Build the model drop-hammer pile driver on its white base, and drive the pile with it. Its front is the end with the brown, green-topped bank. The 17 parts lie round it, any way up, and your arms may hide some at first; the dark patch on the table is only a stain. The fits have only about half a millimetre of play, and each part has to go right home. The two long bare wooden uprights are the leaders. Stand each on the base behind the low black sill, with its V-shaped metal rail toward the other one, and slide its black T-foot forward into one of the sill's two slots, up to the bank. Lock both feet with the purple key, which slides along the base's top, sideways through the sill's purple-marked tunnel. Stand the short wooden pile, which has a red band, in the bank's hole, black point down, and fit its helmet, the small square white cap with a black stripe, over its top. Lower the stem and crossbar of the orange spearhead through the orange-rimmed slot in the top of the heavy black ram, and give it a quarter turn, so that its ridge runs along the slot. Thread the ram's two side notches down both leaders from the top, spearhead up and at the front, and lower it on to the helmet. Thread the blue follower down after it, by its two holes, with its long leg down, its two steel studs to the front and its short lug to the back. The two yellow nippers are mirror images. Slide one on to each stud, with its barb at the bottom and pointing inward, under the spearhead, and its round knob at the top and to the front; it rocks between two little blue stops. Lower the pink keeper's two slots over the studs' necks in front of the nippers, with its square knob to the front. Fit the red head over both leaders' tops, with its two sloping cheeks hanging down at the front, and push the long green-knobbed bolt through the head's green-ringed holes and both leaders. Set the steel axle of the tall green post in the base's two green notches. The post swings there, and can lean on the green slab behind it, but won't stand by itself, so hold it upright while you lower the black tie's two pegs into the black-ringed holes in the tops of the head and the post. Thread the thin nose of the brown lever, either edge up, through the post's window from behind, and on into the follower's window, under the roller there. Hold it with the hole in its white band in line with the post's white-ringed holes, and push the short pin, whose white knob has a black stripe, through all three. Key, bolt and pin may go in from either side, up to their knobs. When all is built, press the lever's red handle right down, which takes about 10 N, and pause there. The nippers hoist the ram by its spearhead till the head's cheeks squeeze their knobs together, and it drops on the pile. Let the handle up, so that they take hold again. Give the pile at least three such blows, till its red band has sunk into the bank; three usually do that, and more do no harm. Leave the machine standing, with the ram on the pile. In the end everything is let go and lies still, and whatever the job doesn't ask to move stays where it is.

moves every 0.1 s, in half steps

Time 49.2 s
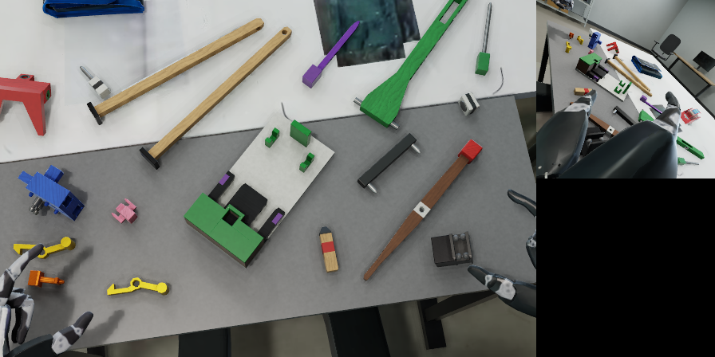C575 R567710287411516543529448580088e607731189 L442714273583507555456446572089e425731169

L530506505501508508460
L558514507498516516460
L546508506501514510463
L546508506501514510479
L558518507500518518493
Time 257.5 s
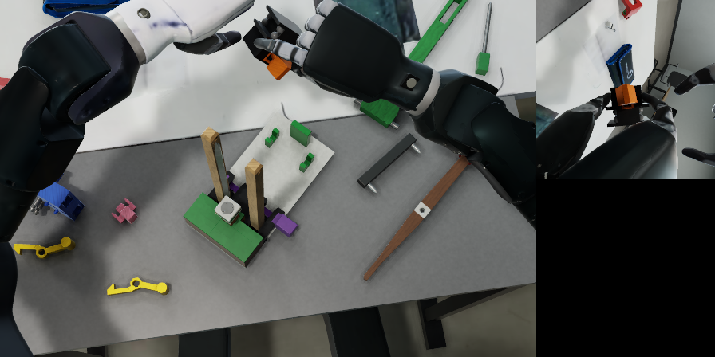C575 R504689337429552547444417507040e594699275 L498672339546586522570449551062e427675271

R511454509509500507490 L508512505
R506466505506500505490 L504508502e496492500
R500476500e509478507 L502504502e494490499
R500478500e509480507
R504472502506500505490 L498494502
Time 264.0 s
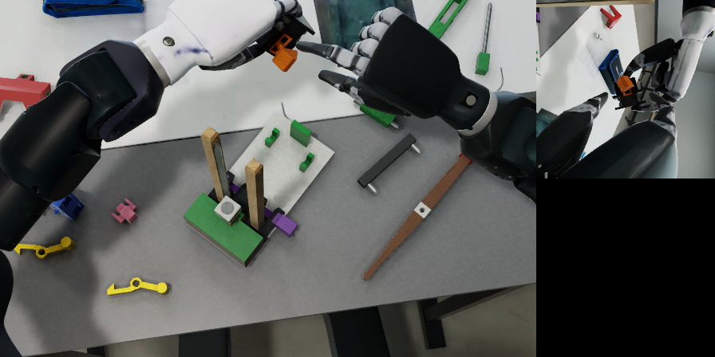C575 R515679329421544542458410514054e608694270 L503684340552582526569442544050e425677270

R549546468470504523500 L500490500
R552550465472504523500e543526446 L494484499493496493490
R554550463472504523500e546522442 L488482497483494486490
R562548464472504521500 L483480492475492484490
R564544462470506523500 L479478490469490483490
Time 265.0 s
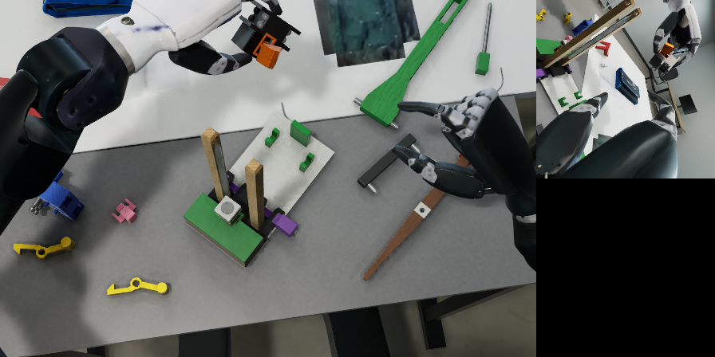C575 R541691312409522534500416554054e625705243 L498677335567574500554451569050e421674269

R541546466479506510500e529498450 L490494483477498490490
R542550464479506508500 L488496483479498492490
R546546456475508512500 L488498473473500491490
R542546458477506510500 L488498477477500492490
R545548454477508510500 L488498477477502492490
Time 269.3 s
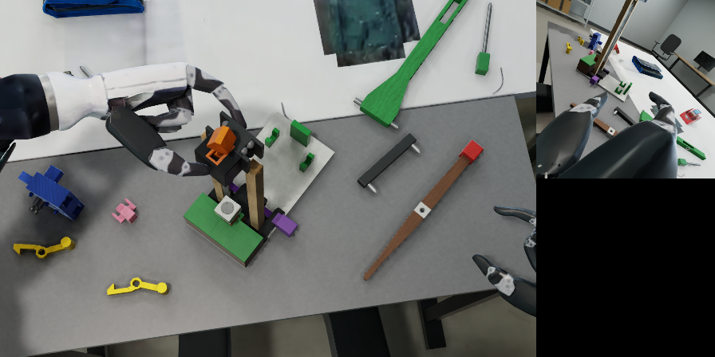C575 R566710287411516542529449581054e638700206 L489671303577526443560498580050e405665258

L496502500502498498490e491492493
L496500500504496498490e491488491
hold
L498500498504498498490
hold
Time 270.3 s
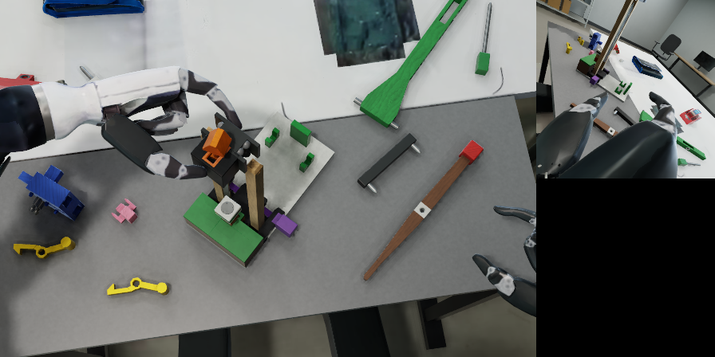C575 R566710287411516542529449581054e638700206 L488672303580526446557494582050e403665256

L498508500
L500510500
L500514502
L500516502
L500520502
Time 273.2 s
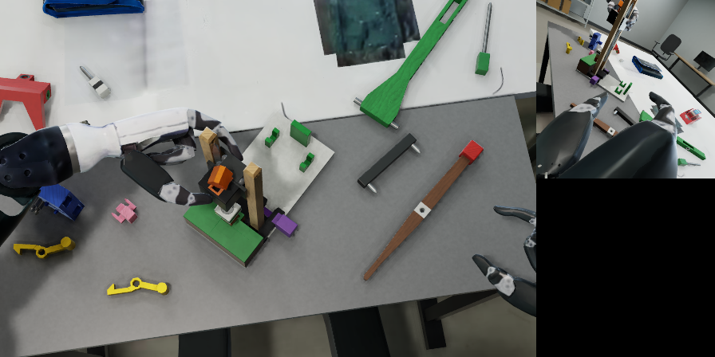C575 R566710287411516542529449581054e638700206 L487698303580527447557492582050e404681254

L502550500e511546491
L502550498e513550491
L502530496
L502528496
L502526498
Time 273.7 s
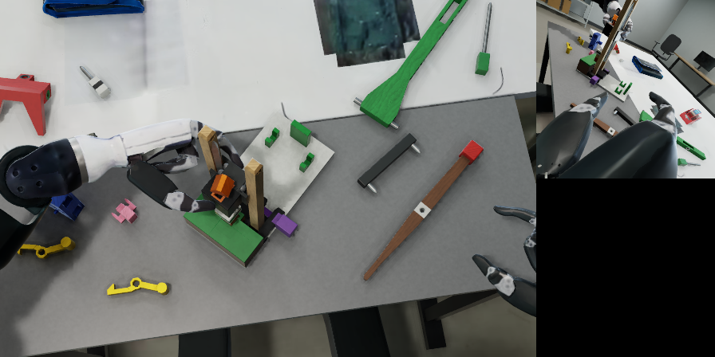C575 R566710287411516542529449581054e638700206 L487709303581527448556492583050e407689252

L502528498
L500520498e509528493
L500516496e509530491
L500514498
L500516498
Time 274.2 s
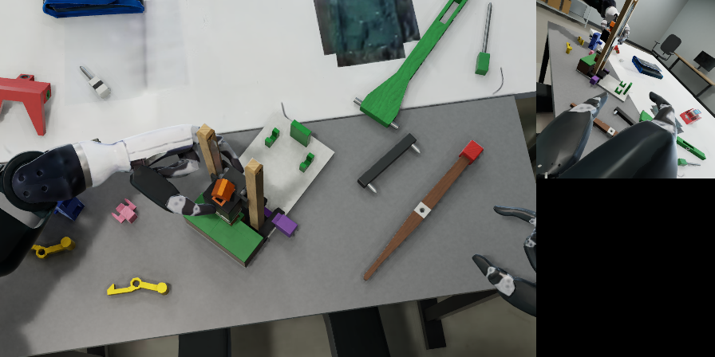C575 R566710287411516542529449581054e638700206 L487714303581527448555492583050e408695251

L502516498
L500514498
L500514498
L500508498e509520493
L500504498e507518495
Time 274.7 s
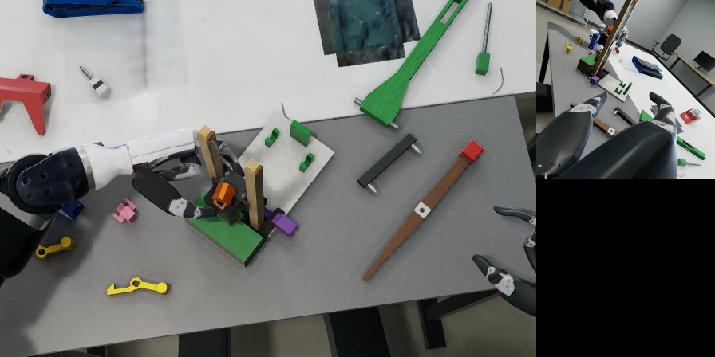C575 R566710287411516542529449581055e638700206 L487716303581527448556492582050e410697251

hold
hold
hold
hold
hold
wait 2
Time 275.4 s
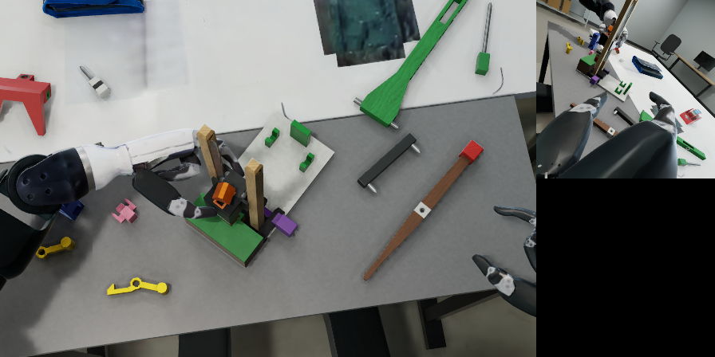C575 R566710287411516542529449581055e638700206 L487717303581526448556492583050e410698250

L502504500
L502510500
L502514498
L502516498
L502516498e511524493
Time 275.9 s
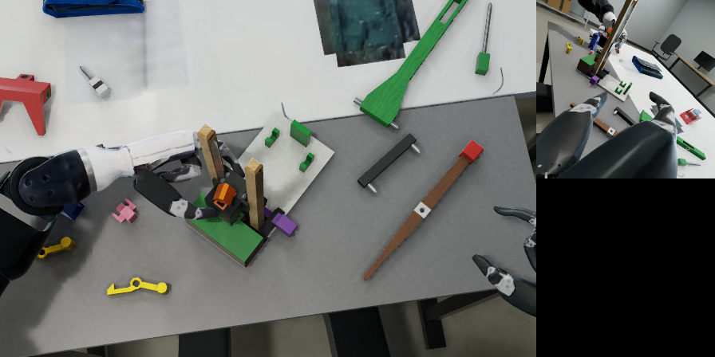C575 R566710287411516542529449581055e638700206 L487718303581526448555492583050e411699250

L502512498e511524491
L504510498
L502512500
L502512500
L502510498
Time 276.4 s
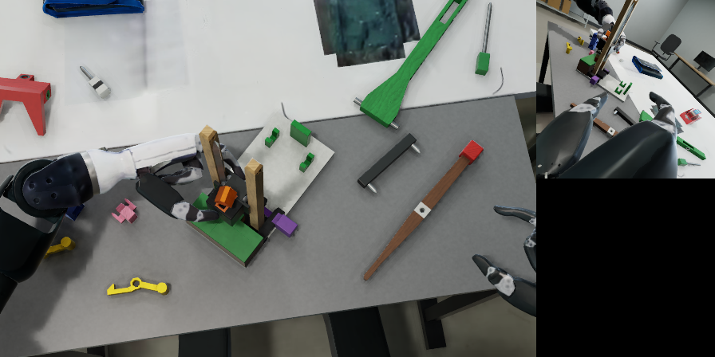C575 R566710287411516542529449581055e638700206 L487721303581526448555493583050e413703249

L502512498
L502514498e511522493
L502510498e511520493
L502506498
L500508498
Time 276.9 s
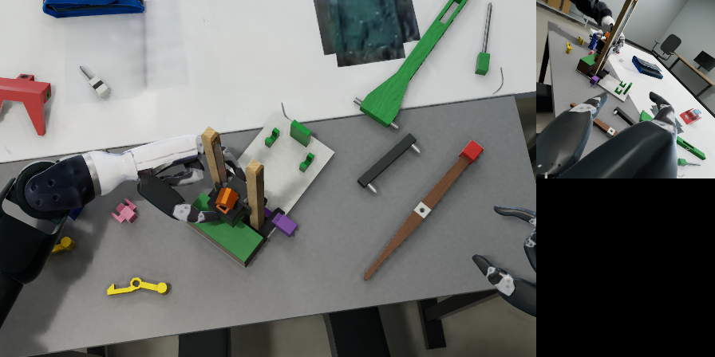C575 R566710287411516542529449581055e638700206 L488722303581526448556491583050e414705248

L500506500
L500506498
L500506498
L500506500
L500504500
L500504498
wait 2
L500500500500498500521
L500500500500498500521
L500502500498498500517
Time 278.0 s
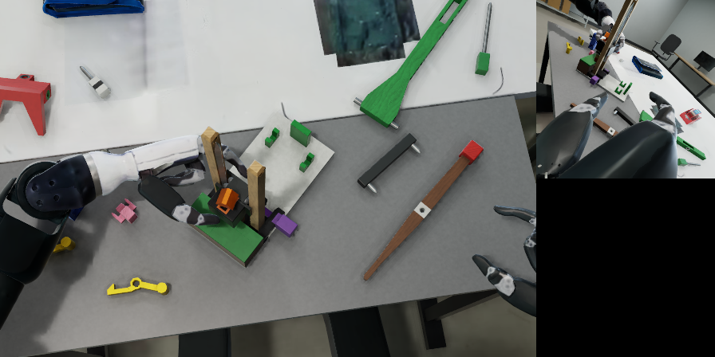C575 R566710287411516542529449581055e638700206 L488722303581526448556491583060e414706249

L500502500498500500506
hold
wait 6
L495482506
L491466509
L489458513
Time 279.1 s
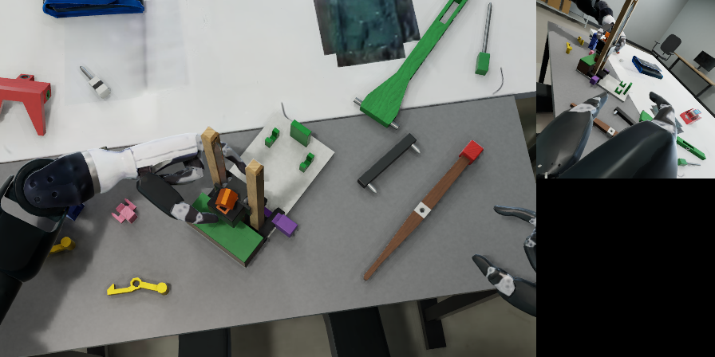C575 R566710287411516542529449581055e638700206 L487720304581525448556493583062e414705249

L489454515
L493470509
L498486504
L500496500e502506498
hold
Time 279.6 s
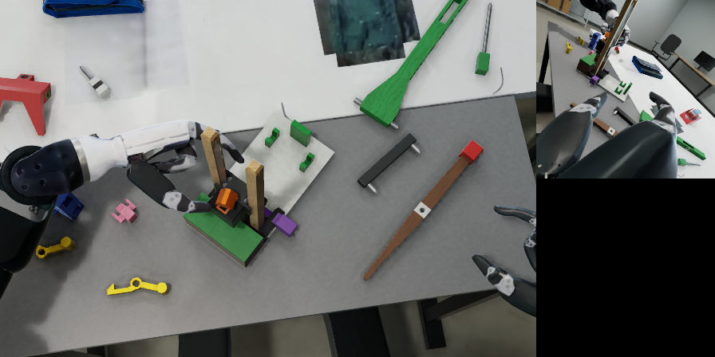C575 R566710287411516542529449581055e638700206 L486714306582525448555492583062e413702250

hold
L500504498
hold
L504502500
L506504505502500502500
L507504507
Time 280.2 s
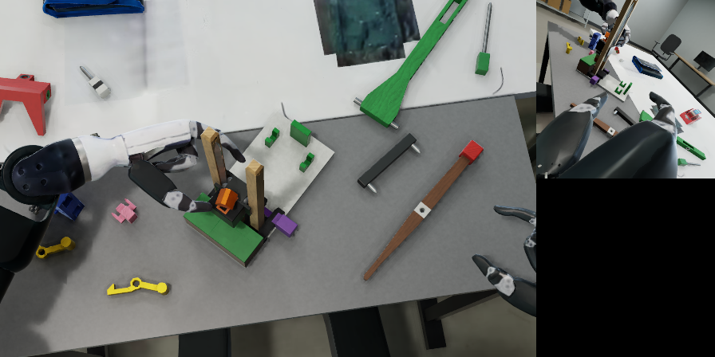C575 R566710287411516542529449581055e638700206 L487715305581526448556492583062e414702251

L509502509
L505500507
L502498504
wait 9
L500498500
L500494498
L502494500
L502496504
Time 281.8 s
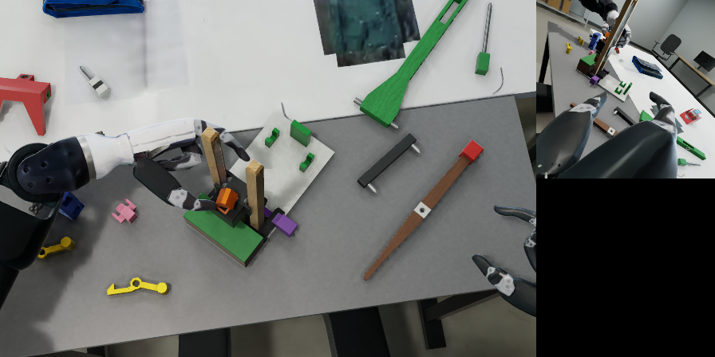C575 R566710287411516542529449581055e638700206 L488715306581526448556492582062e415702251

L502498504
hold
hold
hold
L498500504
L497500506
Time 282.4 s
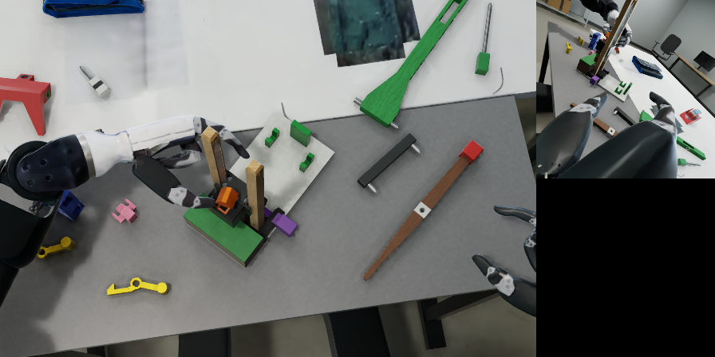C575 R566710287411516542529449581055e638700206 L487715307581526448555492583062e415702252

L498500504
hold
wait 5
L498498496
L495498491500502498500
L495498489
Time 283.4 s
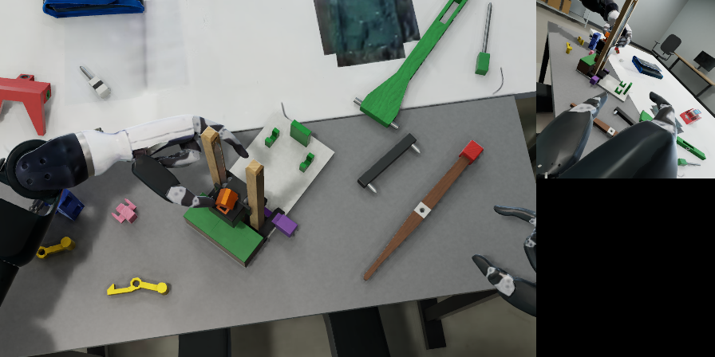C575 R566710287411516542529449581055e638700206 L487715307581527448556491582062e415702252

L499498490
L503498490
L505498492
L504498500
L503500506e510510501
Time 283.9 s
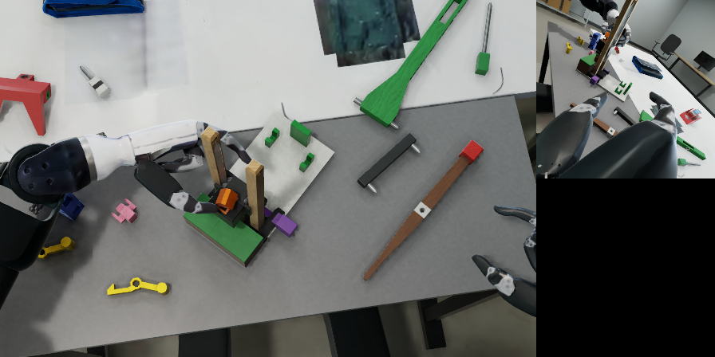C575 R566710287411516542529449581055e638700206 L488714305580526447557491582062e414702251

L501500506e510510501
L502500502
L500506500
L498506500
L498506500
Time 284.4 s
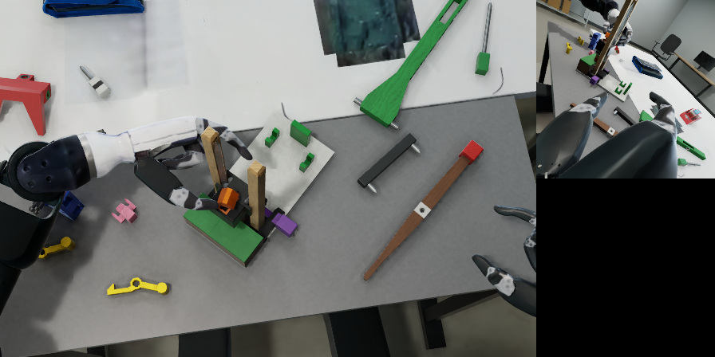C575 R566710287411516542529449581055e638700206 L488713306581526447557490582062e415703251

L500504500
hold
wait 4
L498500496
L495500491498500500500
L495500491
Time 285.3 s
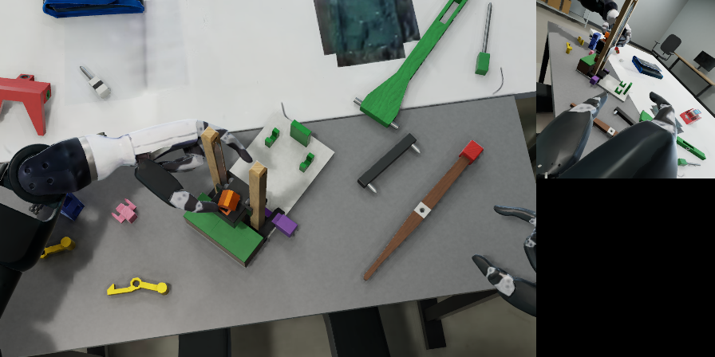C575 R566710287411516542529449581055e638700206 L488714305581525447556492582062e415704251

L499498490
L503496494
L506496499
L503496506
L501496510
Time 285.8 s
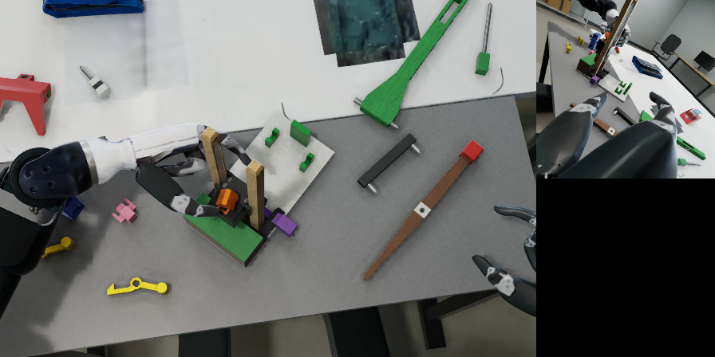C575 R566710287411516542529449581055e638700206 L489714304581525447556492582062e415704250

L499496508
L500494504
L500494500
L500494500
L500494500
L500494500
L500494500
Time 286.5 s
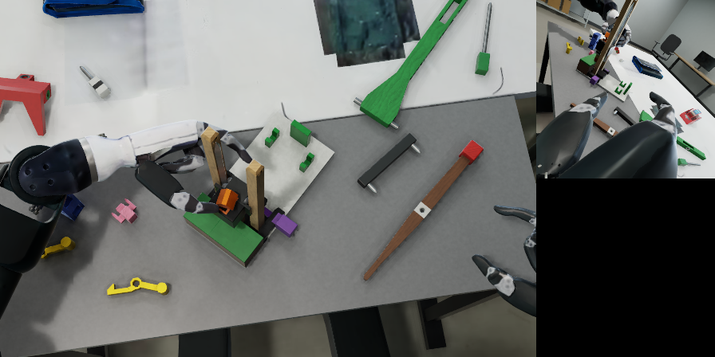C575 R566710287411516542529449581055e638700206 L488714305581525447556492583062e415704251

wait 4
L500500502500498502500
L502502504
L499500506
L499500506
L499500506
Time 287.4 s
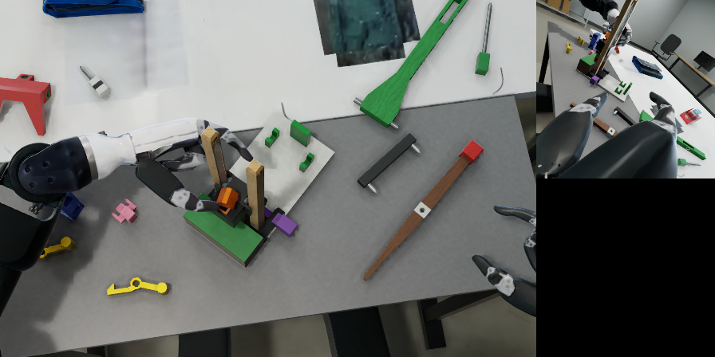C575 R566710287411516542529449581055e638700206 L489713305581526448556492582062e415703251

L497502506
L498502504
hold
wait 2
L486496503
L474490502502500502500
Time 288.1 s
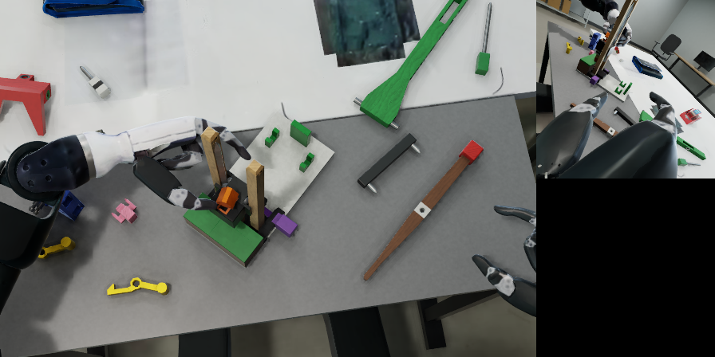C575 R566710287411516542529449581055e638700206 L487714306581526447556492582062e415703251

L462494515509496511500
L455498526514494519500
L459508528522494526500
L468516523523494530500
L472522517525494531500
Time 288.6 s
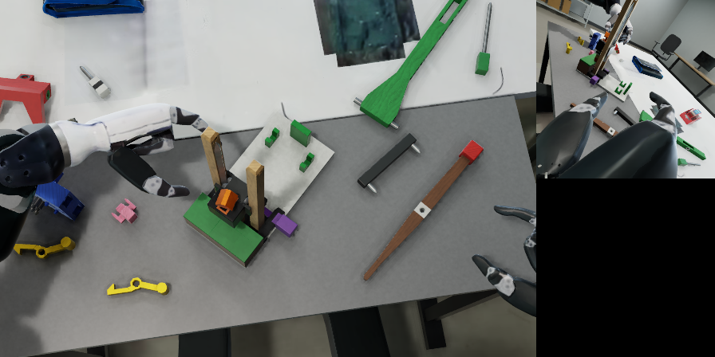C575 R566710287411516542529449581055e638700206 L479716311576548456554491584062e411697251

L472522515525494529500
L470518515525496529465
L470516515527496529465
L470510515530498527486e487496489
L471510513528500527500e487498489
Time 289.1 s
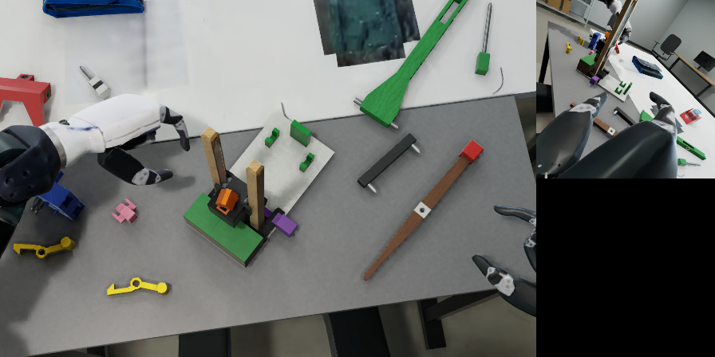C575 R566710287411516542529449581055e638700206 L472721315562573472555486583030e407695250

L473504513528500523500
L471504511528502523500
L469502509530504525500
L471500507530504525500
L475496506530506523500
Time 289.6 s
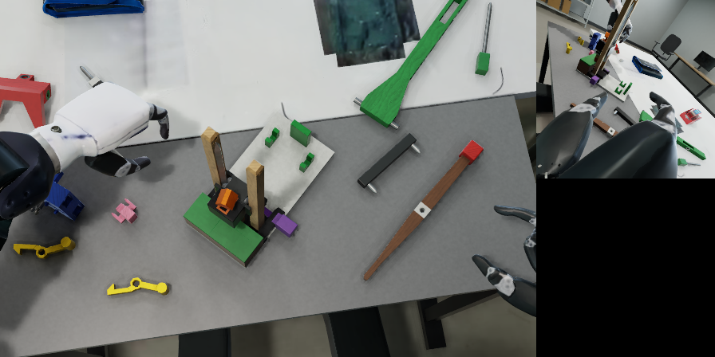C575 R566710287411516542529449581055e638700206 L465721319542590495561476575030e403692247

L476494504530508523500
L478492502530510521500
L478490500528510521500
L482490496528512521500e475476484
L484488495530514521500e475470484
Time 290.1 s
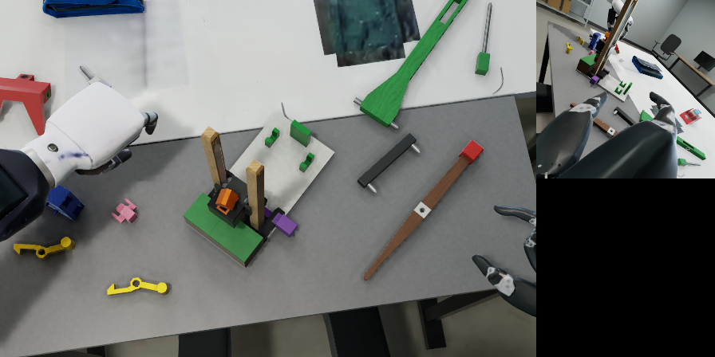C575 R566710287411516542529449581055e638700206 L460719320525595517572470562030e399689243

L485486491528516521500
L489478491528516519500
L493480487528518519500
L496482484528520519500e477464484
L498484478526522519500e476458482
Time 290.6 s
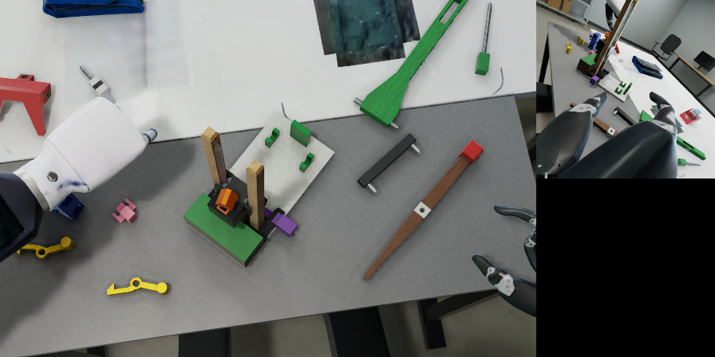C575 R566710287411516542529449581055e638700206 L458715318515592536584469544030e394684240

L494484475526520521500
L500480474526522519500
L507484469525526516500
L511488465523528516500e481456486
L516490463521528514500e483450490
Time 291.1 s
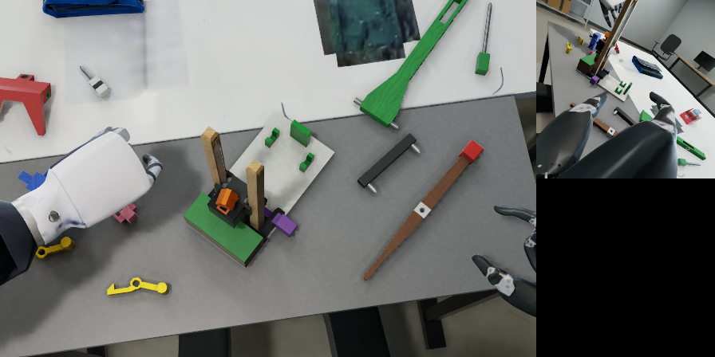C575 R566710287411516542529449581055e638700206 L459712311511584553595476518030e390677236

L525486466521528514500
L537480471521530512500
L551484471521532510500
L559488471519534510500e510470525
L565488470517536508500e513466531
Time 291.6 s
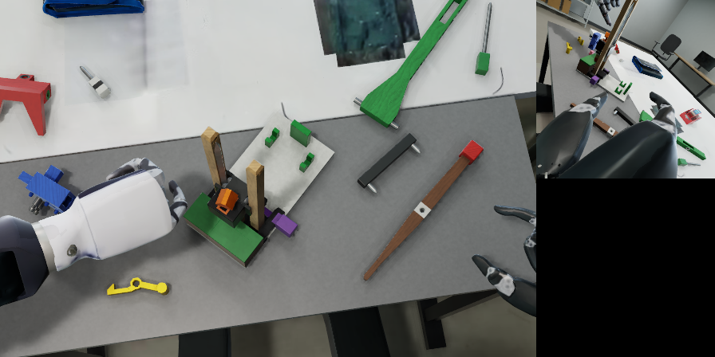C575 R566710287411516542529449581055e638700206 L469709303518574564598487487030e390671237

L565484472519536510500
L563484474519534508500
L557492471516530505500
L540498478510522503500e514474525
L534504485508518503500e516472526
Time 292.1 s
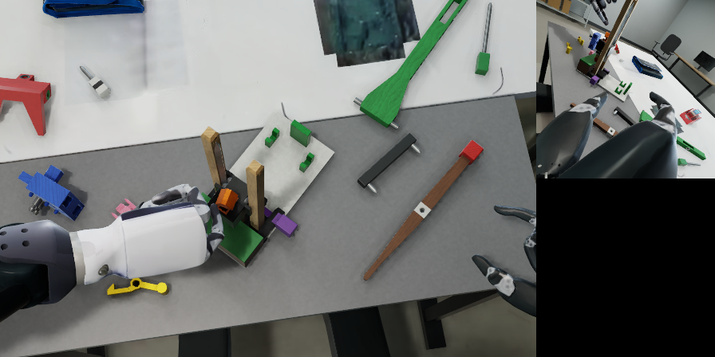C575 R566710287411516542529449581055e638700206 L481708297530567568593496463030e393668244

L529504493510516505500
L529504495508514503500
L520504496506510501500
L514506499502506500500e511486515
L508510505e511484515
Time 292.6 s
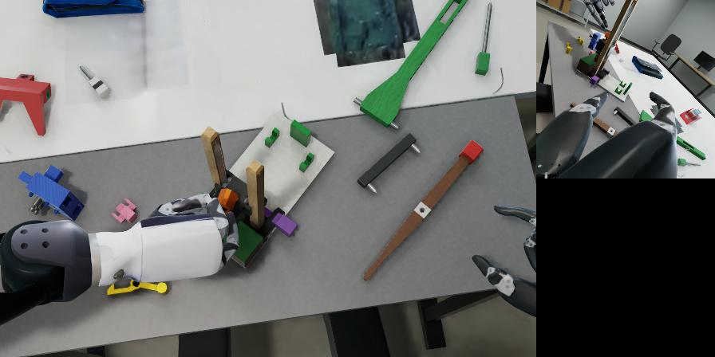C575 R566710287411516542529449581055e638700206 L485710296534565568590500456030e396666248

L507510509
L509508509
L509510507
L506506503
L504504500
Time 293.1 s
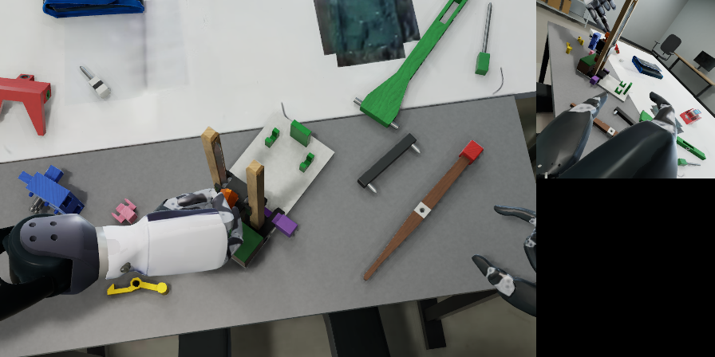C575 R566710287411516542529449581055e638700206 L486711298534565568590500456030e397665250

Le502492504
Le502492504
hold
L502494500
hold
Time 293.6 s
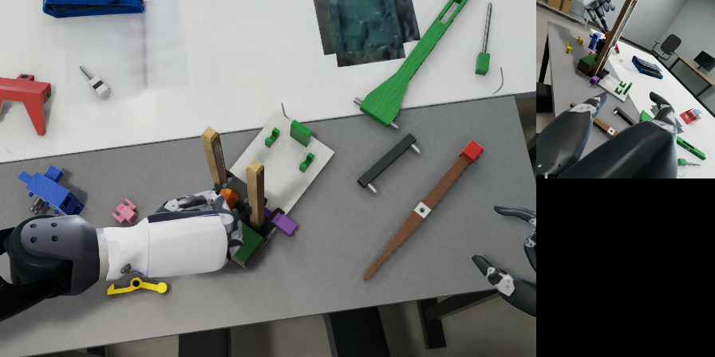C575 R566710287411516542529449581055e638700206 L486712298534565568589500455030e398665250

hold
hold
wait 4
L504506502
L505510507502502500500
L505512507
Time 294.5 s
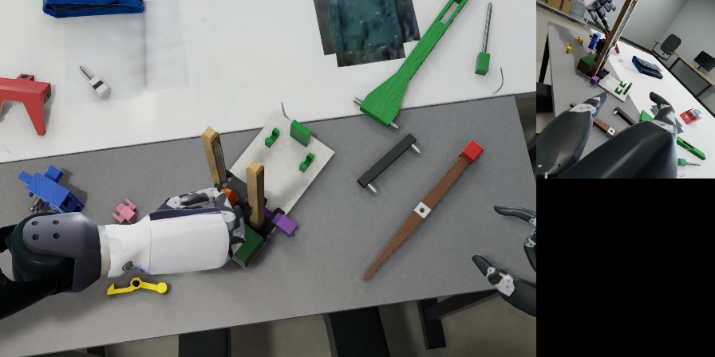C575 R566710287411516542529449581055e638700206 L487712299535564568589500455030e398665251

L505514507
L507516507
L508514505
L504510502
L502506500
